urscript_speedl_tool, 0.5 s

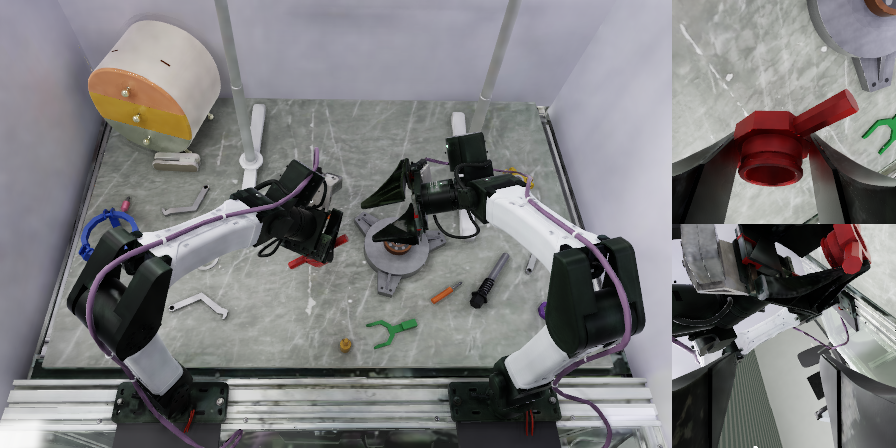R 95 744 451, -94 35 2, 32 87 -38, 69. L -6 865 451, 44 84 32, 83 -25 -49, 56. Camera 954, 3 86 51, 100 -4 0

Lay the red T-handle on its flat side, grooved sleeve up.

speedl(in_tool([0.000, 0.000, 0.000, 0.00, 0.00, 0.00]), a=5) # right
rq_move(57) # right
speedl(in_tool([-0.044, -0.041, 0.054, 0.28, -0.65, 0.02]), a=5) # left
rq_move(209) # left
